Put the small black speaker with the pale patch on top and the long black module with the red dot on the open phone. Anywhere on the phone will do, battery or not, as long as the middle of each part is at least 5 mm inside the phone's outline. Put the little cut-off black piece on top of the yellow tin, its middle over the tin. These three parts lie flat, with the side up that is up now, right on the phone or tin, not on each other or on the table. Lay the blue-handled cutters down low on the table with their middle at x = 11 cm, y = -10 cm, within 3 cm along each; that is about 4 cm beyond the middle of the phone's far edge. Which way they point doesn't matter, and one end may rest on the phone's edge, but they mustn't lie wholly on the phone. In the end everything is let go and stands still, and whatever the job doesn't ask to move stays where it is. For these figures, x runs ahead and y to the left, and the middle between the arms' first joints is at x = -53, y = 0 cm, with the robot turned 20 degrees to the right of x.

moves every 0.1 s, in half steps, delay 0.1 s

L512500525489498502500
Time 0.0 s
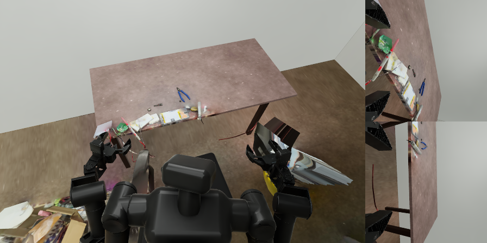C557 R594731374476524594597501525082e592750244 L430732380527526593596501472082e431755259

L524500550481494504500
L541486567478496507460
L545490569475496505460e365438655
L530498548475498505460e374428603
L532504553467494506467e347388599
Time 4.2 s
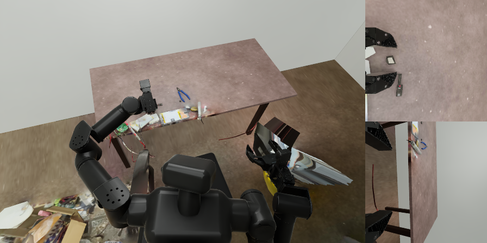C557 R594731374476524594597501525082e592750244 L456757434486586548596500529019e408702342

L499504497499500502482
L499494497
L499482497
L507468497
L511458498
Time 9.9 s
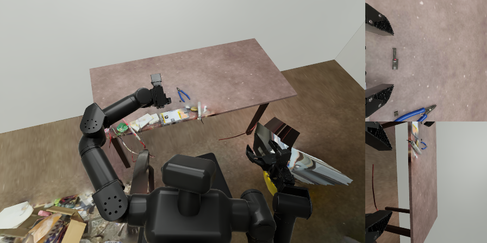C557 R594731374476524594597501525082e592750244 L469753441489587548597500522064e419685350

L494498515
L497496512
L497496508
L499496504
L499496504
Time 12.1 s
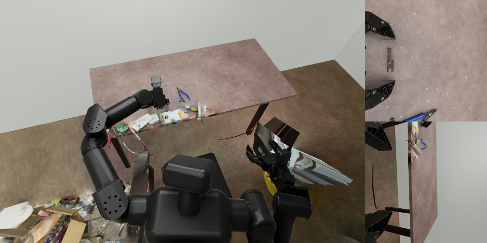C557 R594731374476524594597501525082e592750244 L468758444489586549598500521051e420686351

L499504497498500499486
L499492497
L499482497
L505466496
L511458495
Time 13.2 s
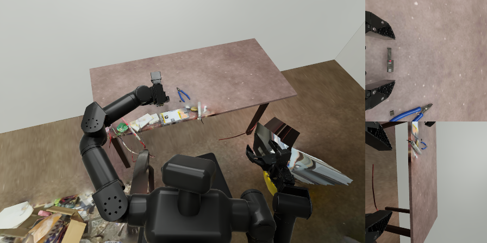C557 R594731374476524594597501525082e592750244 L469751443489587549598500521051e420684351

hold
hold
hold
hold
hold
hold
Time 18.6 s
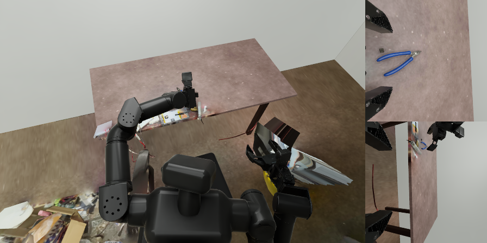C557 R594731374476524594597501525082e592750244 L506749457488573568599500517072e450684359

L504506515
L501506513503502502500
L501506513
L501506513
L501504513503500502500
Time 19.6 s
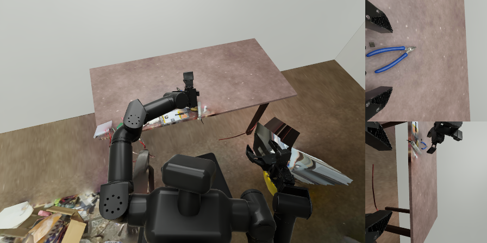C557 R594731374476524594597501525082e592750244 L508751461489571570599500516072e454687359

hold
hold
hold
hold
hold
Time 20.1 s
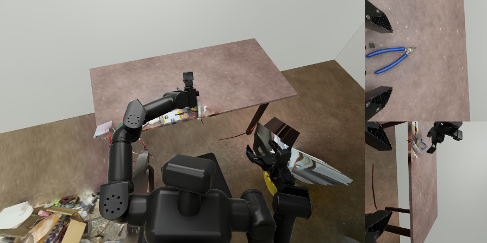C557 R594731374476524594597501525082e592750244 L507751461488571570599500516072e453688359

hold
L499514502
L499530502
L499538502
L503538499
L502520501500500500460
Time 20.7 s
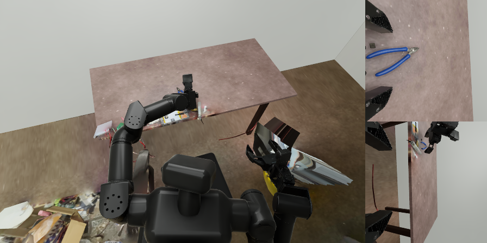C557 R594731374476524594597501525082e592750244 L507757461488571570599500517072e454690359

L502508501500500500460
L502500501500500500463
L503500499500500500479
L504504498498500499491
L504504498498500499491
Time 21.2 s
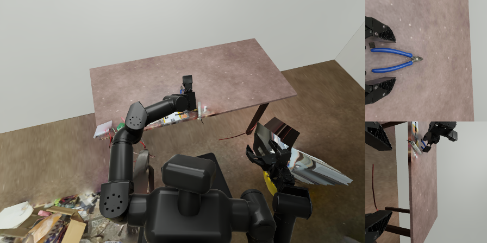C557 R594731374476524594597501525082e592750244 L507757461488570570599500517040e454691359

L504504498500500500491
L504494498
L504482498
L499464494
L496450492e476490500
L495466497e483498500
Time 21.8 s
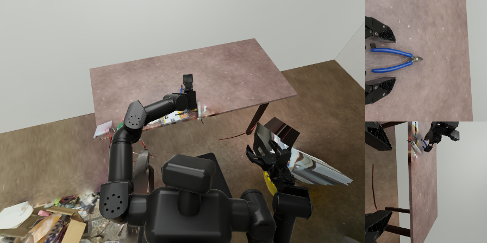C557 R594731374476524594597501525082e592750244 L506753460487570570599501517040e453689359

L503486499
hold
hold
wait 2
L482496480
L464490463
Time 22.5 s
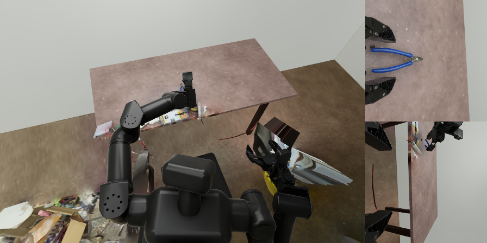C557 R594731374476524594597501525082e592750244 L506750459488571570599500517040e450689358

L451488454
L452488450
L457494453
L461500458
L466504462e446516483
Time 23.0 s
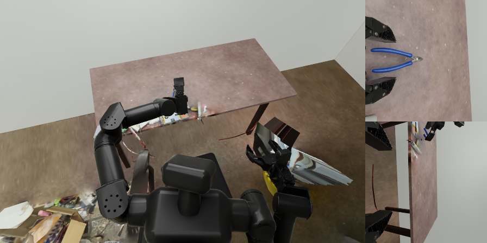C557 R594731374476524594597501525082e592750244 L495749448488571570599501517040e432689356

L471508468e455518484
L476510474
L482508480
L486510488
L493514493
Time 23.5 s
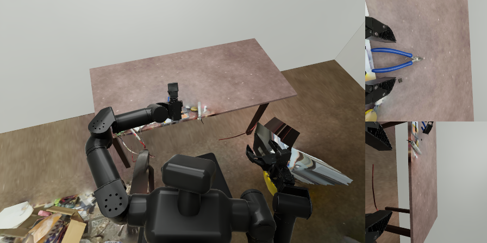C557 R594731374476524594597501525082e592750244 L488750441488571570599500517040e423692352

L495514494
L496514495
L495512497
L496514495
L496512495
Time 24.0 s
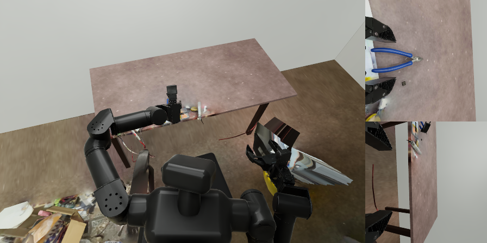C557 R594731374476524594597501525082e592750244 L487753439488570570599500517040e421693352

L498508499500500500514e498492499
L499504502500500500514e500490500
L500500500498500499512
L504502498498502499506
hold
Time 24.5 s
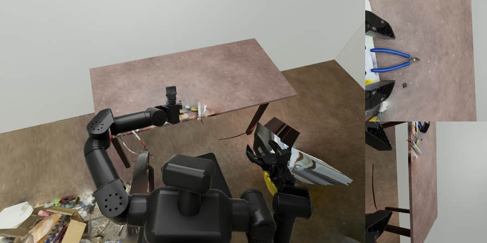C557 R594731374476524594597501525082e592750244 L487754439488570570599500517053e421692351

hold
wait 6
L503486502497510501500
L505470503496522502500
L504462512496530502500
L508468517493534503500
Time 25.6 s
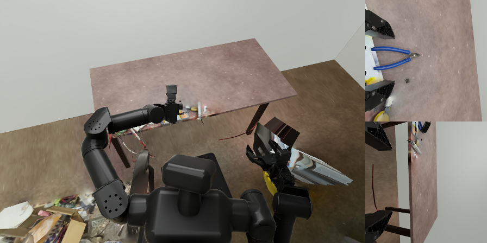C557 R594731374476524594597501525082e592750244 L489751439498573569600502501053e420688351

L509476518492536504500
L511480520494536505500
L514486519494536505472
L514490522497536505472e520484509
L512494521497538505477e526488511
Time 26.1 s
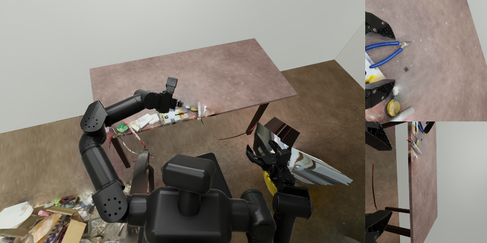C557 R594731374476524594597501525082e592750244 L492748442516578561596503471042e421681351

L515496520494538505490
L514496522494536505500
L513496523495536507500
L510502521494536508500
L512504521494536508500
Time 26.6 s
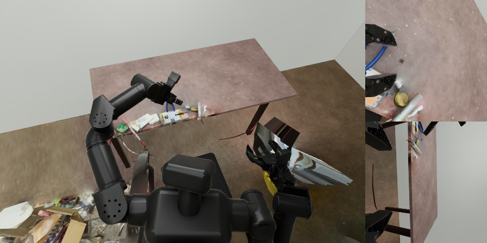C557 R594731374476524594597501525082e592750244 L497748445534582547579502439026e430676354

L511506522495534507500
L508508520497530505500
L505506518498524506500
L503506514499518504500
L505506513499516504500e532518507
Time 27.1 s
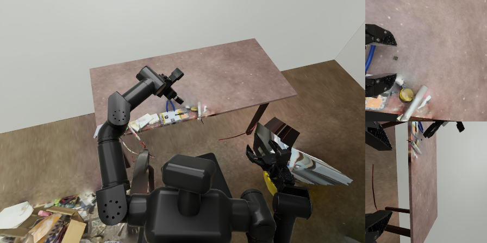C557 R594731374476524594597501525082e592750244 L500750448542585532560500420026e443675357

L504510512499514504500
L512512508499514502500
L510508510499516502500
L502506508499508502500
L498506506
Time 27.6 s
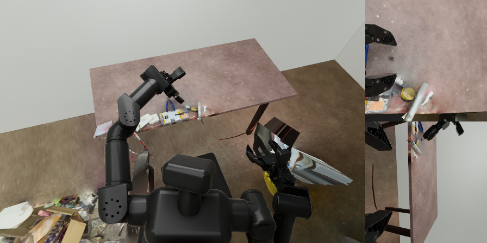C557 R594731374476524594597501525082e592750244 L502751450545586524549499413026e450678358

L499504502
hold
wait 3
L500516500501504503500
L500530500
L500532500
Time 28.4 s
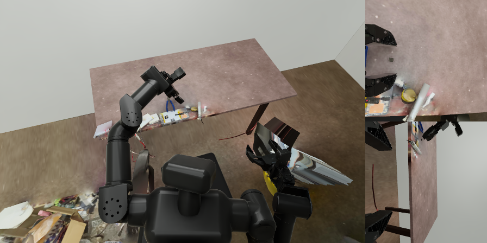C557 R594731374476524594597501525082e592750244 L502753450544586524548500412026e452680358

L499524502
L499512502500502500475
L499504502500502500475
L499502502500500500482
L500502500500500500493
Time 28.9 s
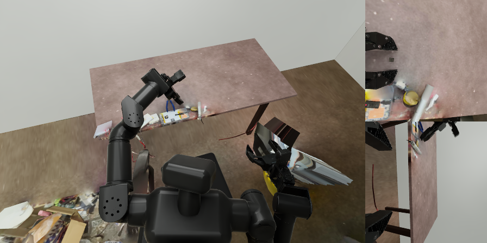C557 R594731374476524594597501525082e592750244 L502757451544586523547500412008e452682359

L501502498500500500493
L501502498500500500493
L501492498
L498480499
L504466498
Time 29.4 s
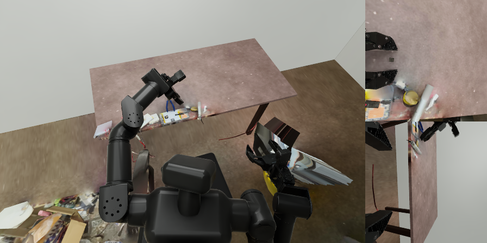C557 R594731374476524594597501525082e592750244 L502755450544587523547500412008e452681358

L508456496
L508470496
L506486499
hold
hold
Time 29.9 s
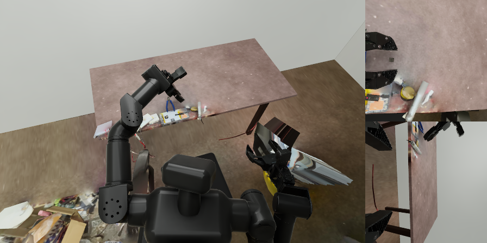C557 R594731374476524594597501525082e592750244 L503750450544587524547500412008e452678358

L519494484
L535488470500502500493
L553484459
L557484456501506498493
L549488461
L540496469
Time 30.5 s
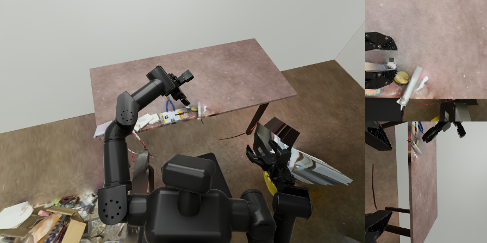C557 R594731374476524594597501525082e592750244 L513749442544587523545501411008e449675358

L534504475498502499493
L533508474e499516502
L527508478e498518503
L524506483501502498493
L513508492
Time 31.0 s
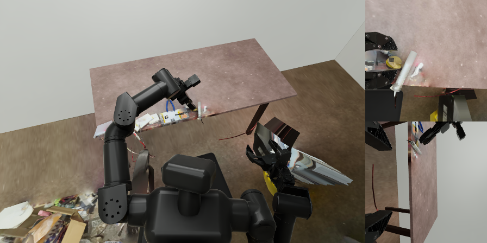C557 R594731374476524594597501525082e592750244 L521750436545586522543500410008e448676358

L506512495
L505512496
L505510496
L505510496
L505510496
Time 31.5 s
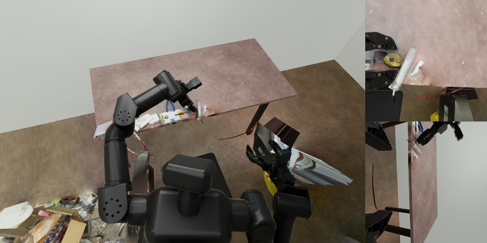C557 R594731374476524594597501525082e592750244 L522753435545587522543501410008e448678358

L504508498
L504502498498502499514
L503498499498502499512
L501500503500500500510
hold
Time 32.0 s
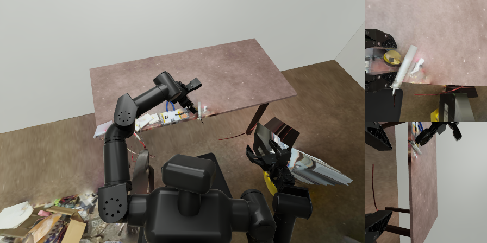C557 R594731374476524594597501525082e592750244 L522754434546587521543499410018e448678358

hold
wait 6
L494466491
L488434479
L475414459
L465416442
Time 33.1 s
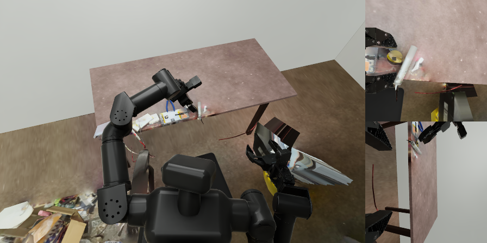C557 R594731374476524594597501525082e592750244 L520744430545587522543501410018e443674356

L459426433
L459434433e425484475
L476462457e454498486
L495486482
L503502492
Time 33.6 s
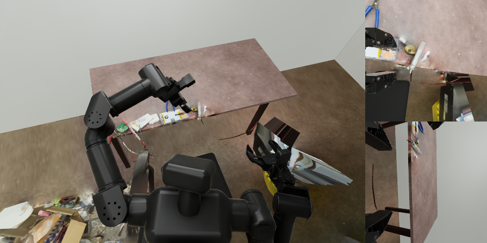C557 R594731374476524594597501525082e592750244 L512732420545586522543501410018e430669352

L502502494
L501500496
L501500496
L501500496
L501500496
L501500496
L501500496
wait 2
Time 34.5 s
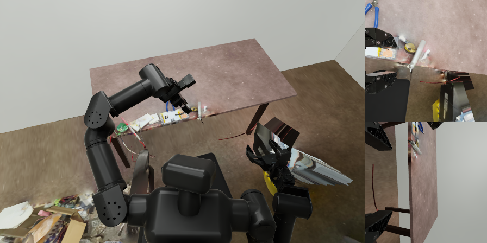C557 R594731374476524594597501525082e592750244 L512732419545587522543500410018e430669352

hold
hold
hold
hold
hold
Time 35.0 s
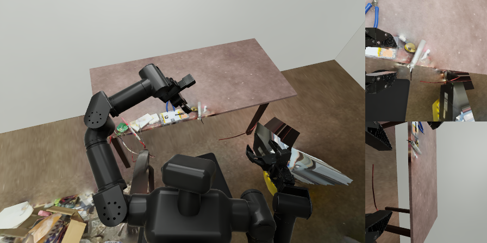C557 R594731374476524594597501525082e592750244 L512732419545587521543500410018e430669352

hold
hold
hold
hold
hold
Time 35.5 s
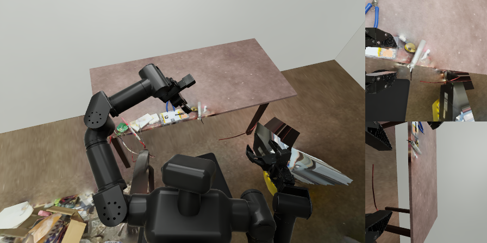C557 R594731374476524594597501525082e592750244 L512732419545587521543500410018e430669352

done
